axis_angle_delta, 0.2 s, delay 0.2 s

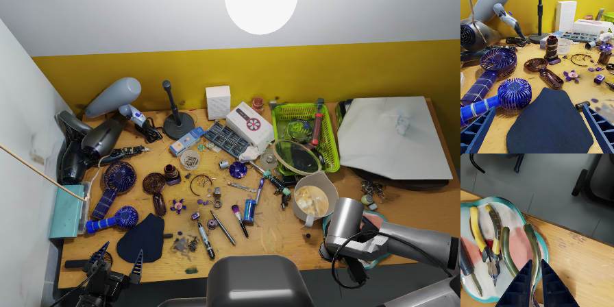R 222 -331 83, -6 -25 -97, -38 90 -21, 10. L 238 318 105, 93 -24 -28, -25 -97 0, 101. Camera 73 17 1111, 43 -2 -90, -3 -100 1

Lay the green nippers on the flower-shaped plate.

right position: 2.9 -2.5 -4.2; rotation: -0.24 -0.53 -0.82 10.7; gripper: 0.0
